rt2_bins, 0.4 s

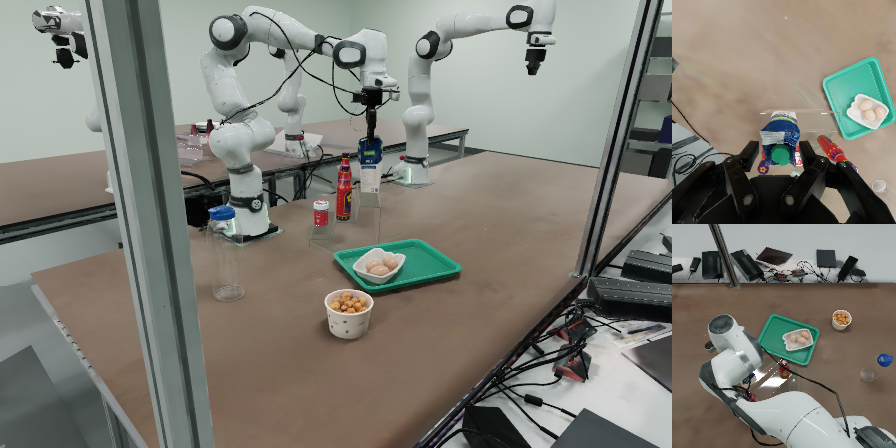R 256 368 332, -1 1 -100, 69 -72 -2, 64. Camera 1285 -834 614, -66 66 -36, 71 71 1

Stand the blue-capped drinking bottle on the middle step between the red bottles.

0 138 99 155 127 127 112 0
